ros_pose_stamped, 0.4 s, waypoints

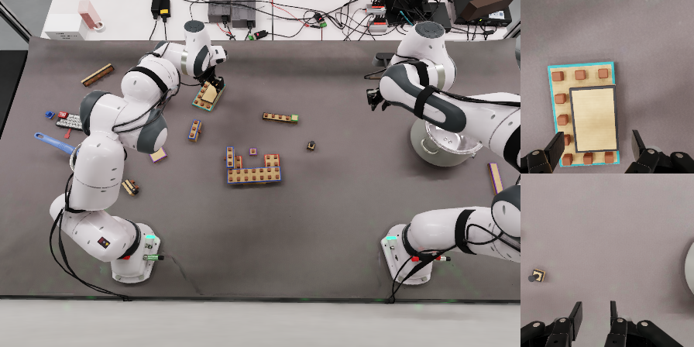R 435 -379 284, 0 0 -100, -1 -100 0, 34. L 662 265 79, 0 1 -100, -44 -90 -1, 75. Camera -154 26 1214, 34 1 -94, 1 -100 -1
right_pose: {position: {x: 0.4352, y: -0.3793, z: 0.2839}, orientation: {x: -1.000, y: 0.004, z: 0.001, w: 0.001}}
right_gripper: {position: 0.0339}
left_pose: {position: {x: 0.6624, y: 0.2647, z: 0.0785}, orientation: {x: -0.974, y: 0.226, z: 0.000, w: 0.003}}
left_gripper: {position: 0.0755}

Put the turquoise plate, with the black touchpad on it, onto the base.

right_pose: {position: {x: 0.4351, y: -0.3792, z: 0.2839}, orientation: {x: -1.000, y: 0.004, z: 0.001, w: 0.001}}
right_gripper: {position: 0.0335}
left_pose: {position: {x: 0.6703, y: 0.2702, z: 0.0294}, orientation: {x: -0.980, y: 0.200, z: 0.001, w: 0.001}}
left_gripper: {position: 0.0753}
